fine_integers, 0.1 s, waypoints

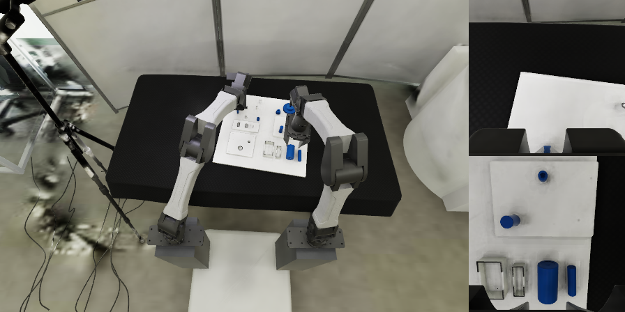R 340 -189 86, 17 -2 -99, -16 -99 -1, 44. L 561 32 35, 65 -2 -76, -2 -100 1, 6. Camera -175 28 955, 47 2 -88, 2 -100 -1
34008,-18868,8551,31125,-2525,2712,4415,56098,3241,3523,29371,-306,10760,628

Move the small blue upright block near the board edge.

34020,-18895,8551,31160,-2523,2698,4553,55926,3374,4184,29491,-344,10577,0
